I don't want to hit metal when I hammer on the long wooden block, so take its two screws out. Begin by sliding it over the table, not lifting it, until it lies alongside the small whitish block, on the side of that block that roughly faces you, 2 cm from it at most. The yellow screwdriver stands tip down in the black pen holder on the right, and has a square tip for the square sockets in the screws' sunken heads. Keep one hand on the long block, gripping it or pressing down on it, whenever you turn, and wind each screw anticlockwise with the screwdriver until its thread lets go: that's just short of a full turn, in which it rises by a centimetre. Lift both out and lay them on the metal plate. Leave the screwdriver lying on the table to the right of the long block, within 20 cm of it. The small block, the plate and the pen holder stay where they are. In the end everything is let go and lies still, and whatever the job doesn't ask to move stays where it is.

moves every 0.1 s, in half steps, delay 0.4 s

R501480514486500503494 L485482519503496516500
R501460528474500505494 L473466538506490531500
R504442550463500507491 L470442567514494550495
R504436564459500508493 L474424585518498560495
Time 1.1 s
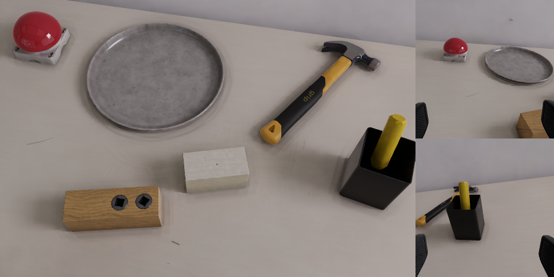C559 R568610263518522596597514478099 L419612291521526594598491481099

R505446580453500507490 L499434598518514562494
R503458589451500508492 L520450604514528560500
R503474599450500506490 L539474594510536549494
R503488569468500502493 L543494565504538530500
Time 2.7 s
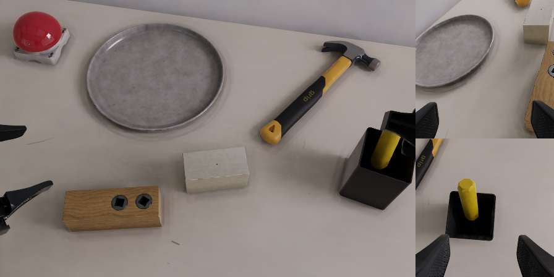C559 R568613317511591540595503468056 L443632314572553544540519411080

R496516513492500502500 L509504486490510490500
R497504505 L504496497497502494500
R498498502 L502496502
L502496502
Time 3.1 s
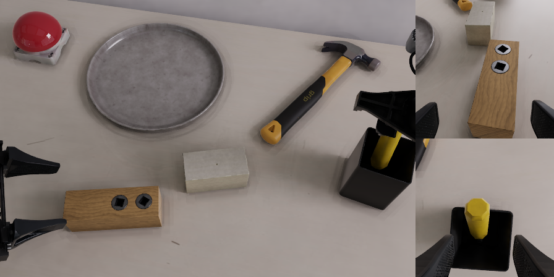C559 R567622325511595530595499468052 L448639306584550521524501403080

L502496502
L500496502
hold
hold
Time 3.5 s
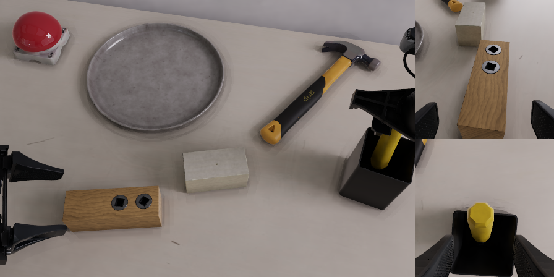C559 R566622325510595529595500468052 L448639306584549520523501403080

hold
hold
R500514510502498498493 L507518503500506500492
R502528520502498498493 L511536506500512500492
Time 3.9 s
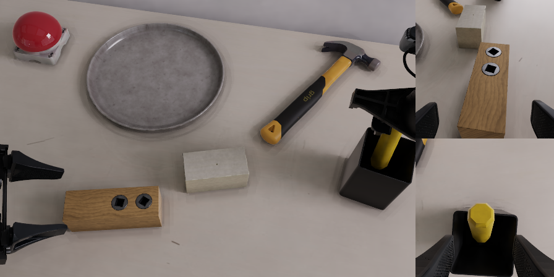C559 R566622325510595529595500468052 L448638306585548520523500403080

R503538528502498498493 L516546507500518500495
R506540531504498497495 L519546504502520500500
R507530527 L518536500504516499500
R506520521 L516528497504514501500
R505508515 L511516496504510501500
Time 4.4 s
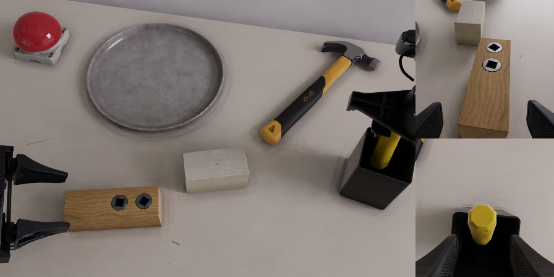C559 R566626326510596527595499469043 L449643307586548516520497402072

R504502511 L507506497504506501500
R503500507 L506502497
R503498507 L504500497
R503498506 L504500497
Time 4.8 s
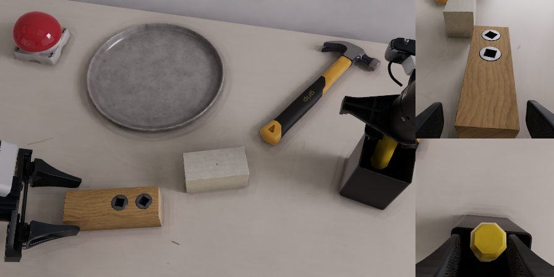C559 R566631329510596528595499469041 L451648308587548510513497401072

L504500497
R502500500500502500460 L502500498502502500460
R502500500500502500460 L502500500500502500460
R500500500500500500475 L502500500500502500460
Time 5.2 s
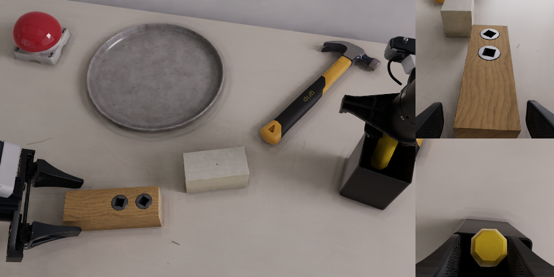C559 R566631330510595529595499470041 L451648308587548510512498401072

R500500498500500500477 L500500500500500500460
R500500498500500500477 L500500500500500500460
R500502500500500500477 L500500498500500500460
hold
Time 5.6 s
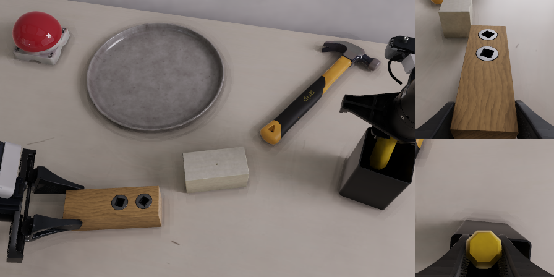C559 R567631330511595529595499470024 L452648308587548510511499401049

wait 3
R500478500504500499490 L514502487
R500456502509500496490 L530504476500496500490
R500428498517502495490 L550506472
R501404496525502493490 L561506470500494502490
R496390491531502492490 L572506484
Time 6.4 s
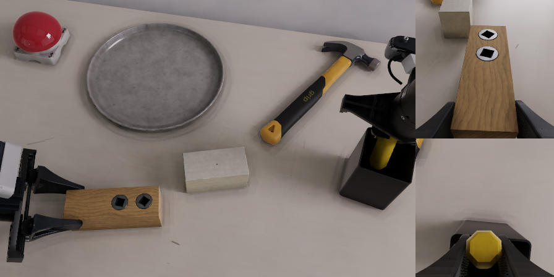C559 R567630330511595530595498470024 L453648307587548510512499401049

R495384487535502491490 L577506495
R492382479537502491490 L581504507
R489382476538502488490 L582504513
R478394472535504489490 L581502521
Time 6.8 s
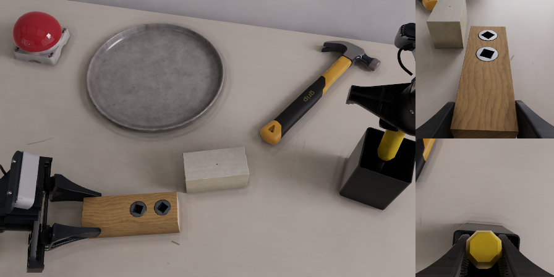C559 R567617329515590541595498469024 L464648304588547511513500401049

R470406469533506492490 L581502527
R452434464525510493490 L570500525496494503490
R437456459518512497490 L560500523498494502490
R435476460510512498490 L545500520
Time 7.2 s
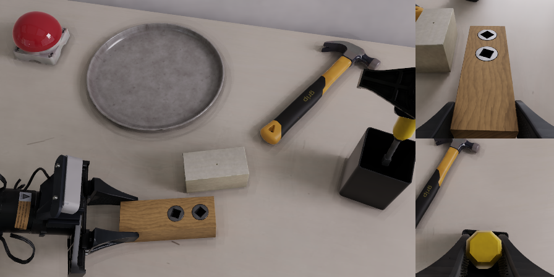C559 R565602326521581555595498467024 L476649304587548510512500401049

R441490459504514499490 L534498518
R468494470502512500490 L519498515
R492492481502510500490 L511500512
R508490488502506498490 L504500511
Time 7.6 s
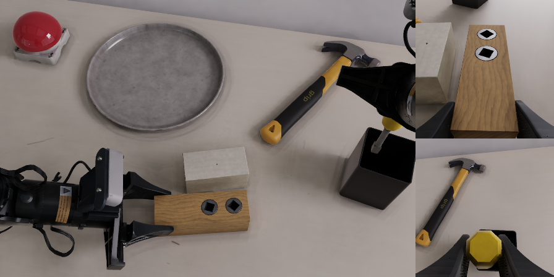C559 R552595320525573563593499463024 L488649306587549511512500401049

R511490492 L502500512
R509490492 L502500512
R509488492 L502500512
R507490493 L500500510
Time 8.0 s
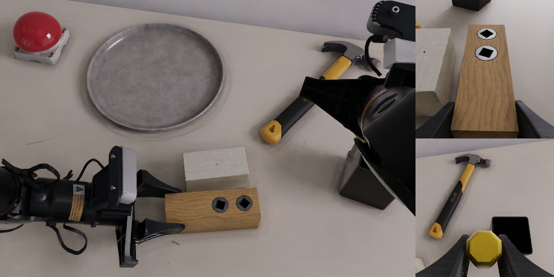C559 R549595318527573563592500460024 L489649306587549511512500401049

R506492497 L500500508
R502496500 L499500504
hold
hold
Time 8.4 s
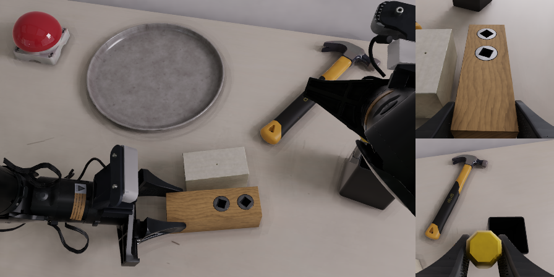C559 R550595317529572563591499459024 L490649307586549511513500401049

hold
hold
R460512502500508502490 L498500502
R421524503503516504490 L499500504498498500490
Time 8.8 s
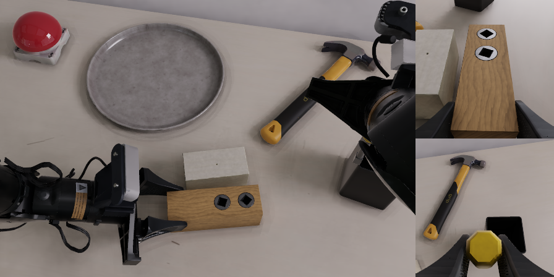C559 R550594317529572563591499459024 L490649307586549512514500401049

R387540506503522506490 L497502507498496500490
R374554504501526506490 L497502507500494500490
R389560495501522504490 L497502507500494500490
R409562485500516502490 L497502507
R437554482498510500490
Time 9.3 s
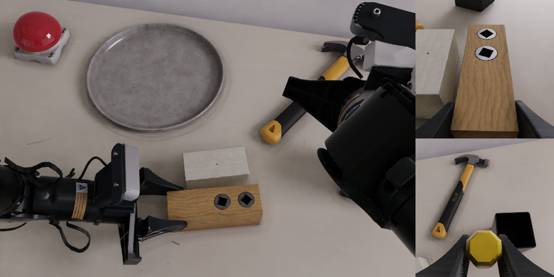C559 R536597318532571562588501453024 L490649308586549512515499401049

R454546484
R473536489
R486532492
R497528494500500498490
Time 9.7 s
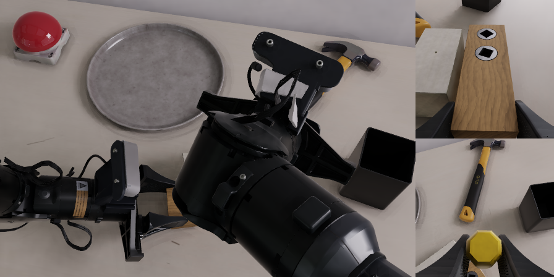C559 R521605316535572560585504447024 L490649309586549514517499402049

R501530494
R499528496
R496520499
R496514501
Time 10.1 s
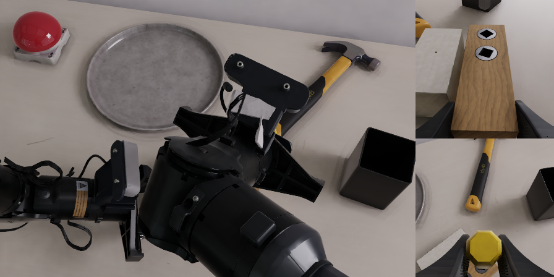C559 R518609314536572560584504446024 L490649309586549514517499402049

R498514500
R498514500
R498514500
R498512500
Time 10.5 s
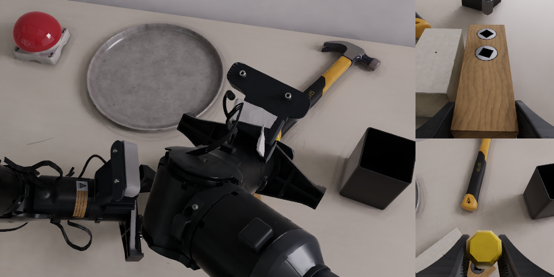C559 R518610314536571560584504445024 L490649309586549515517499401049

R500510500
R500506500
hold
hold
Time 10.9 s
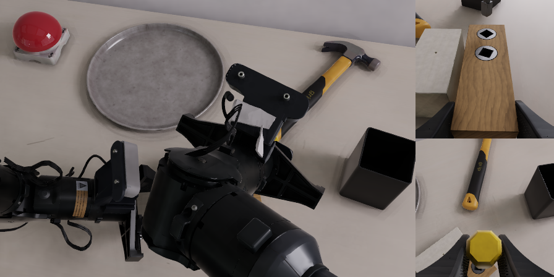C559 R518611314536572560584503446024 L490649309586549515517500401049

hold
R491502498
R483504495
R485504497
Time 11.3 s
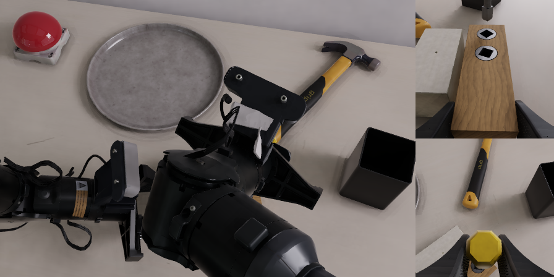C559 R517613314536572560584503446024 L490649309586549515517500401049

R492500500
R498500500
R502504502
R500504502
R500506502
R500506500
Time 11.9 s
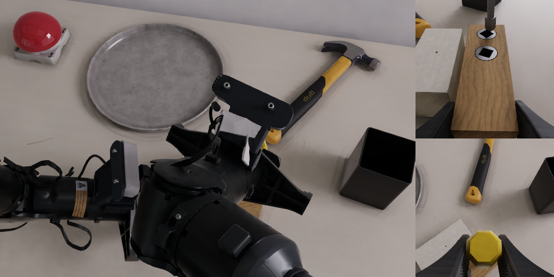C559 R515614313535572560585502447024 L490649309586549515517500401049

R500506500
R500506500
R500504500
R500504500
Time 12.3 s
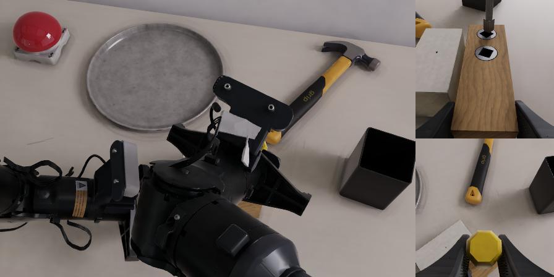C559 R515615313536572560584503446024 L490649309586549515517500401049

R500504500
R500508500
R500510500
R500512500
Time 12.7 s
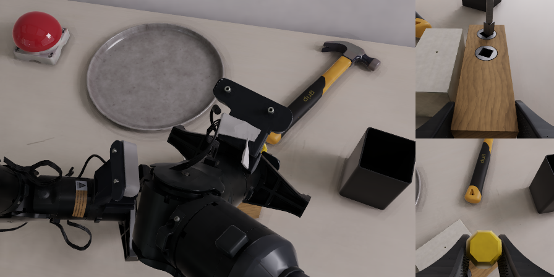C559 R516616313536572560584503446024 L490649309586549515517500401049

R502516500
R502512498
R502510498
R502506498
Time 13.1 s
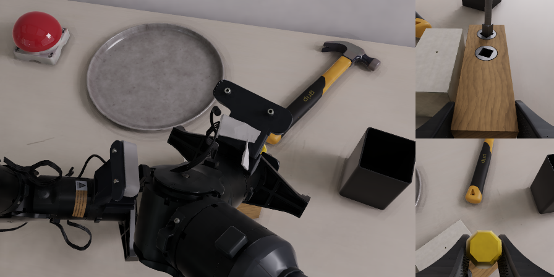C559 R515617314535571561584503447024 L490649309586549515517499401049

R502506498
R502506498
R502506498
R502506498
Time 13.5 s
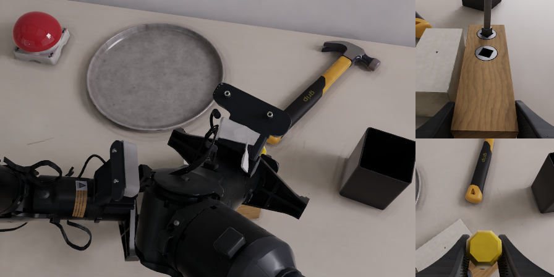C559 R515617314535571561585503447024 L490649309586549515517499401049

R502504498
R500504498
R500504498
R502504498
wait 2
R494504503495492495490
R489502508494482491490
R487502509494452491490
R489502506497426494490
R493500503497408496490
R492500502500402498490
R490500502500400498490
R491504498498416498490
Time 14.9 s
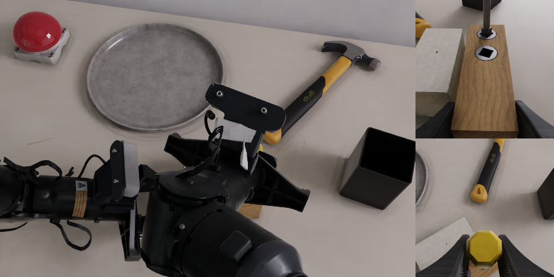C559 R514617315520572567596500471024 L490649309586549515517499401049

R494500499502432498490
R497506494499446496490
R495504495500454498490
R495502497502464498490
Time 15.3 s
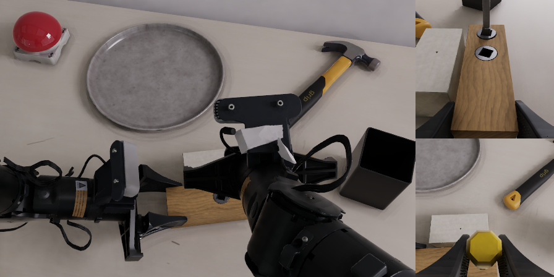C559 R513617315487573567598501518024 L490649309586549515517499401049

R497508493499460496490
R495504495500456498490
R491504494500434498490
R488502492500414498490
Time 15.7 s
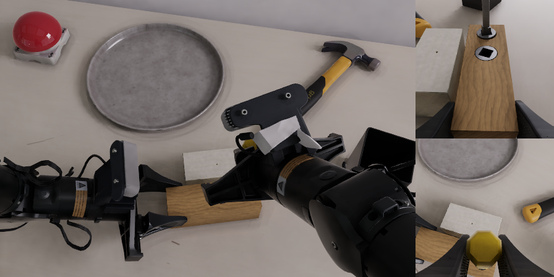C559 R513617315468572561589501545024 L490649309586549515517499401049

R488500492502400500490
R488500488502394500490
R489500488502410500490
R491502487502426500490
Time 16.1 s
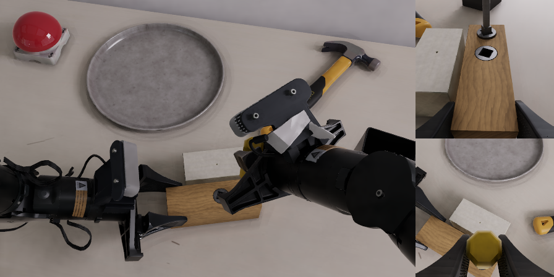C559 R513617315449572546569502572024 L490649309586549515517499402049

R492494491500458500490
R493488495502480500490
R493474497502500500490
R492460500502510500490
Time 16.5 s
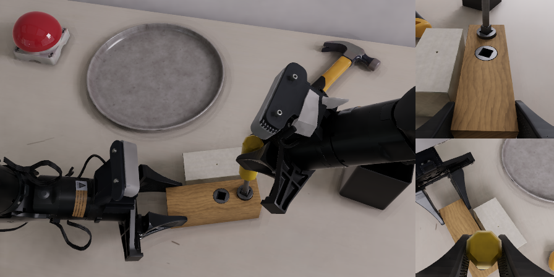C559 R512616314434572522534503594024 L490649309586549515517499402049

R492454500502512500490
R494450499502512502490
R496456501504530501490
R499464504506550501490
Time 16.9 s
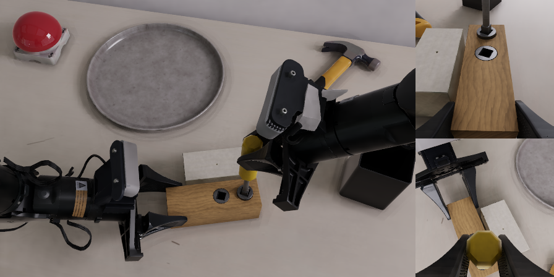C559 R512616314434573518530503595024 L490649309586549515517499402049

R504468511508576500490
R507468517508594500490
R512470518508596500490
R508464519511574504490
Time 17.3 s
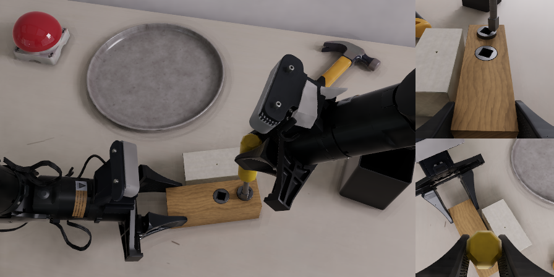C559 R511614312438574525543506590024 L490649309586549515517499402049

R509466517511562504490
R508460519513554504490
R505464515511558504490
R503458518515554503490
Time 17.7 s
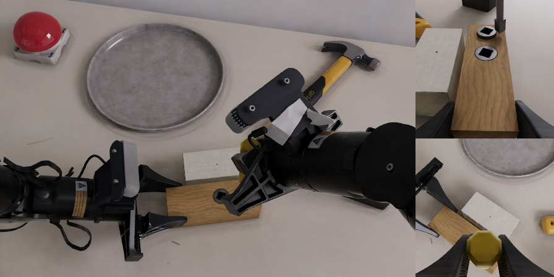C559 R512615312461577550581503558024 L490649309586549515517499402049

R505460515515566503490
R505460515513554504490
R509464517511572504490
R511468516510588500490
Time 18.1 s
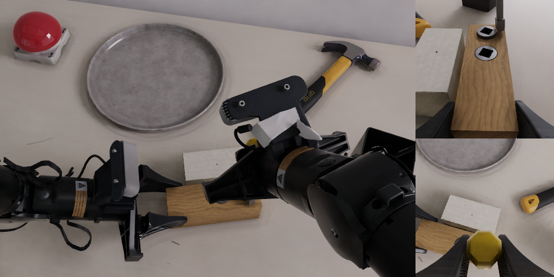C559 R514614313481577561595500530024 L490649309586549515517499402049

R512470512510586500490
R514470508510574500490
R511478504508544500490
R503486504506520501490
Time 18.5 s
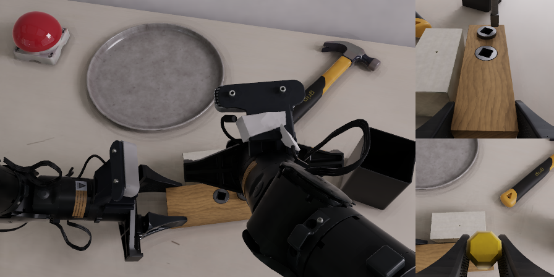C559 R514613314511575566599498486024 L490649309586549515517499402049

R500492502506504501490
R496492503506498501490
R497488505506498501490
R495484505
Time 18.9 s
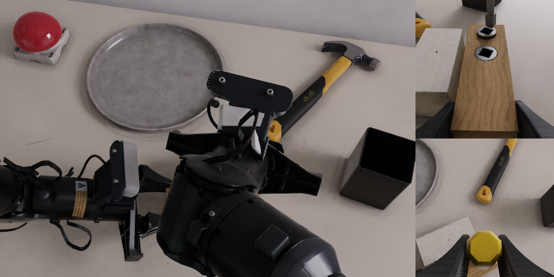C559 R515613314526574562593498463024 L490649309586549515517499402049

R495484505
R495484505
R497484505
R497484505
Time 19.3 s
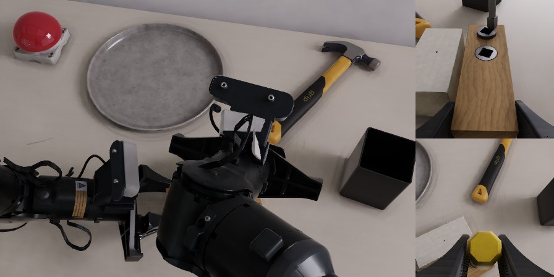C559 R516614314528573562593497463024 L490649309586549515517499401049

R497484505
R497486505
R498488502
R498488502
R498490502
R498492502
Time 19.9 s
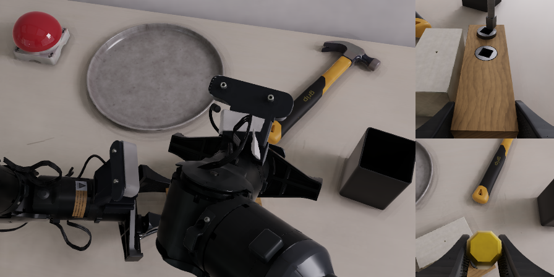C559 R516614314527573563593497463024 L490649309586549515517499401049

R498494502
R498496502
hold
hold
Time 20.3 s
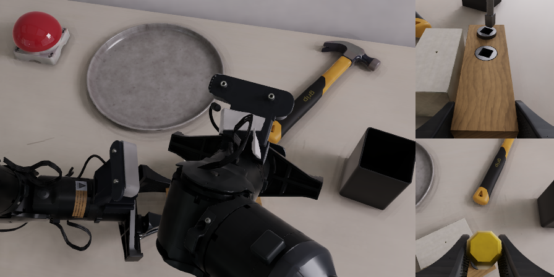C559 R515613314527572564593498463024 L490649309586549515517499401049

hold
hold
R498502500
R498506500
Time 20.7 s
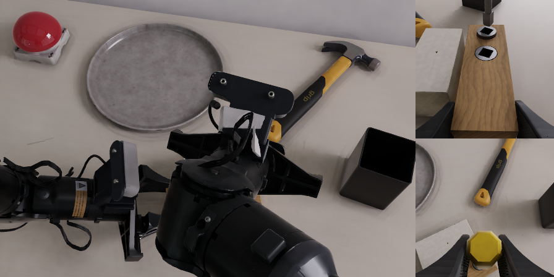C559 R515612315527572564593498463024 L490649309586549515517499401049

R498508502
R498510500
R498510500
R498512500
R500514500
R500516500
R500518498
R502520498
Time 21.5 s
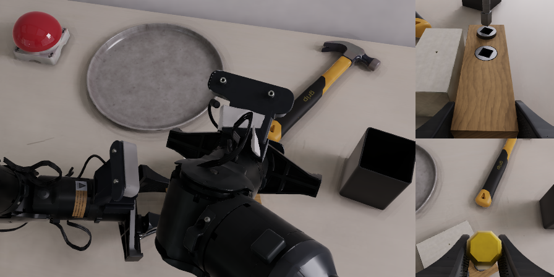C559 R515612315526572565593499463024 L490649309586549515517499401049

R502524498
R502526498
R504530497495500497490
R503532495495500495490
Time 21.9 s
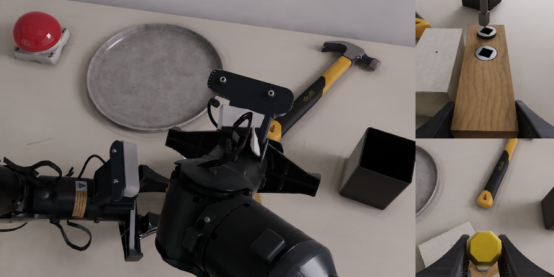C559 R514612315526571565593500463024 L490649309586549515517499401049

R503530495495500495490
R503524495
R504522497
R502520498
